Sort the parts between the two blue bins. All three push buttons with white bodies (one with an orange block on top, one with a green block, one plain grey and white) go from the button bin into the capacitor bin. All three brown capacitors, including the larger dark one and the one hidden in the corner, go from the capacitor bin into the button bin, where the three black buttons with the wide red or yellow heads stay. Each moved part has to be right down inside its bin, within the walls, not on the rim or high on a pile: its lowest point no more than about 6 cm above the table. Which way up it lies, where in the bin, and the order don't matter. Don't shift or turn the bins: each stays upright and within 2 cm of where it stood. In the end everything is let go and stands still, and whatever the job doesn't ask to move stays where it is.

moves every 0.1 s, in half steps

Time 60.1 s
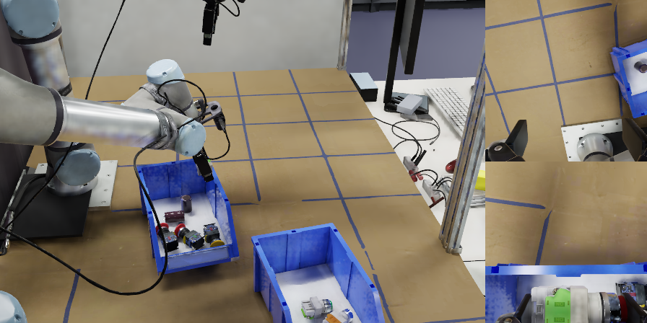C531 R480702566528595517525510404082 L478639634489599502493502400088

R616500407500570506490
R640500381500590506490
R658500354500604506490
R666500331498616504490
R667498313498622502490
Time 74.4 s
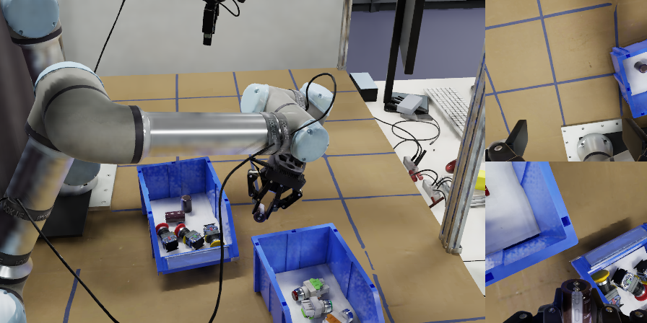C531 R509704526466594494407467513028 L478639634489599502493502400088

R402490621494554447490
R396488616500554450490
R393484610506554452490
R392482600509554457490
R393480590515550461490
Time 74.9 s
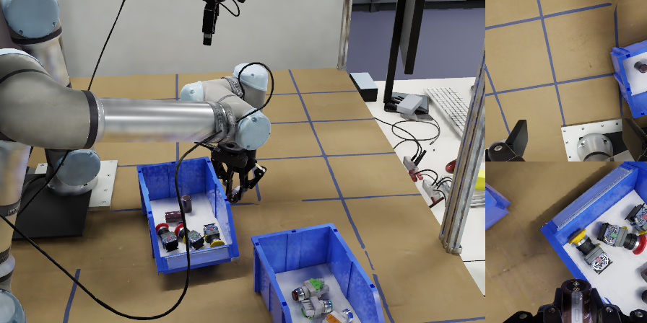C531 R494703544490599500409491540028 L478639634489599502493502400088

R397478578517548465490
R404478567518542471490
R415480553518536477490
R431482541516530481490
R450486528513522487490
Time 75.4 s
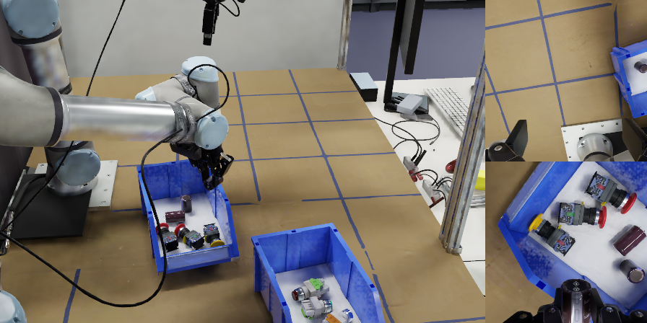C531 R481700553505599509419499558028 L478639634489599502493502400088

R467488517509514491490
R481492511504508494490
R490494505
R496494504
R498496502
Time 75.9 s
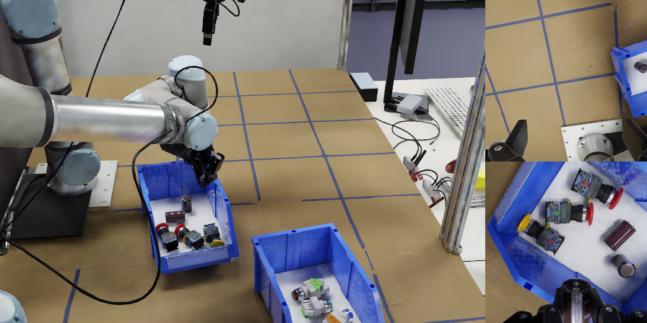C531 R477700555508599511421500562028 L478639634489599502493502400088

R500496502
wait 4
R500520506
R499570518
R490638529
R479698534
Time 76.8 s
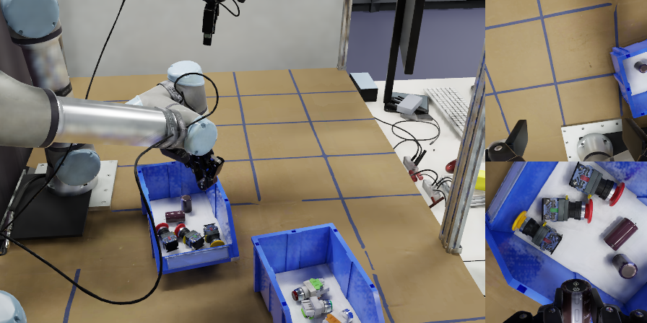C531 R477703557509599511421500562028 L478639634489599502493502400088

R467720532
R466696523
R471640514
R479588506
R488548501
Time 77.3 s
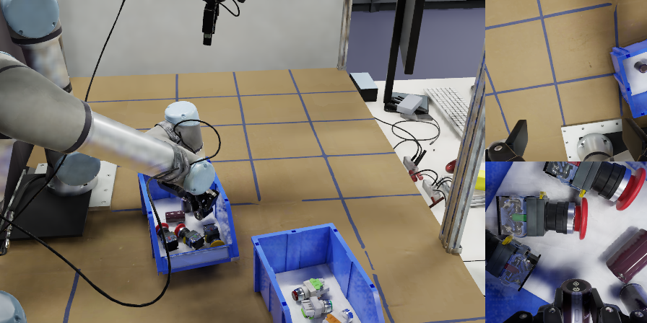C531 R473731561509599511421500562028 L478639634489599502493502400088

R494526500
R496516498
R498510498
R498504498
hold
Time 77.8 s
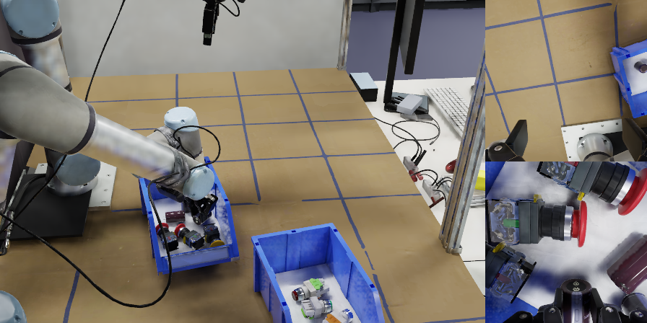C531 R473734561509599511421500562028 L478639634489599502493502400088

hold
R500496500
R500496500
R502496500
R502496500
R502496502
R502496502
hold
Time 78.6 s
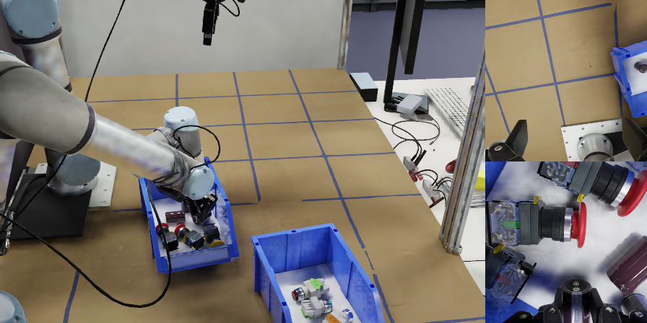C531 R473733561509599511421500562028 L478639634489599502493502400088

hold
hold
R500500500500500500514
R500500500500500500513
R498490498500500500513
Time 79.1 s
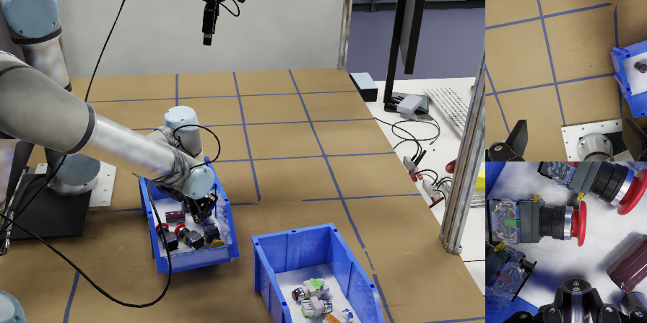C531 R473733561509599511421500562030 L478639634489599502493502400088

R498482498500500500513
R496460496500500500510
R494442494
R494404494
R496370494
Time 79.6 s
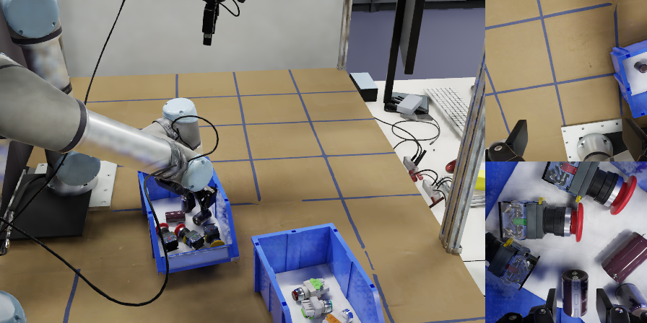C531 R472726560509599511421500562041 L478639634489599502493502400088

R496342496
R498326496
R498316498500500500540
R498358498500500500540
R498356498500500500540
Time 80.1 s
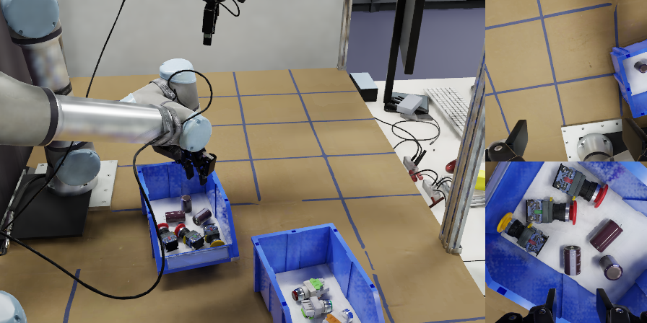C531 R472701560509599511421500562048 L478639634489599502493502400088

R496390498500500500540
R498416500500500500533
R498446500500500500519
R498470500500500500507
R498484500500500502506
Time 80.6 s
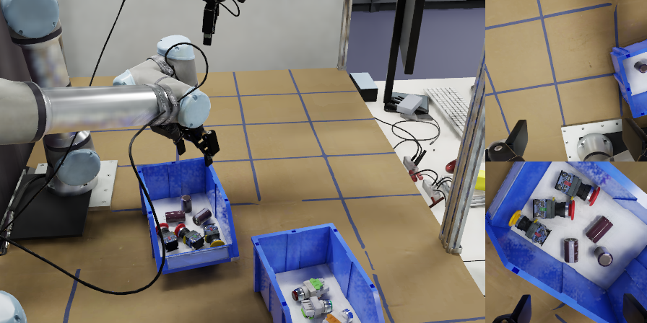C531 R472690560509599511421500562087 L478639634489599502493502400088

R498492500
hold
hold
hold
hold
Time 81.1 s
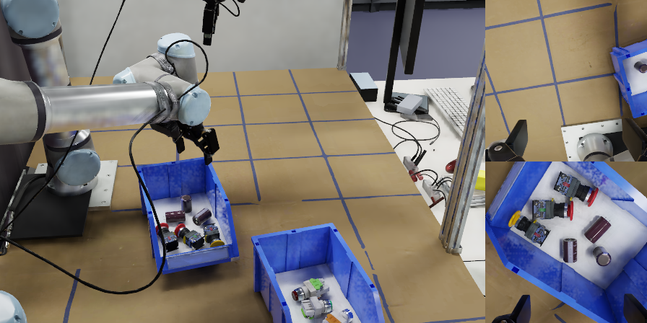C531 R472689560508599511421500562087 L478639634489599502493502400088

hold
hold
hold
hold
hold
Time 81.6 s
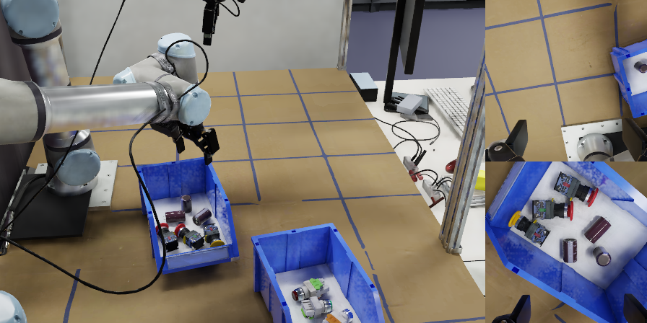C531 R472689560508599511421500562087 L478639634489599502493502400088

hold
hold
hold
hold
hold
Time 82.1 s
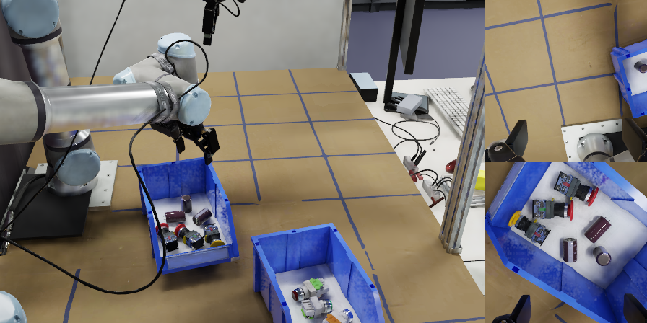C531 R472689560508599511421500562087 L478639634489599502493502400088

done
